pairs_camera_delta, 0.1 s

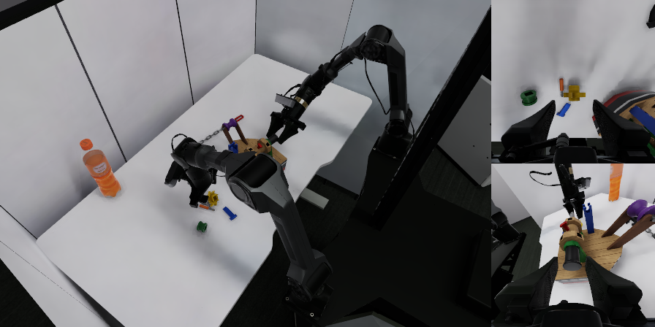R 99 -88 1121, -58 80 -12, -64 -36 68, 46. L -115 87 1041, 16 52 84, 27 -84 47, 67. Camera 937, 0 -62 -78

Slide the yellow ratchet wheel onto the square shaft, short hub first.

R: position x=+13 y=-14 z=+2 rotation rx=+6.4 ry=-4.2 rz=+3.8 grip=+1 | L: position x=+0 y=+0 z=+0 grip=+1
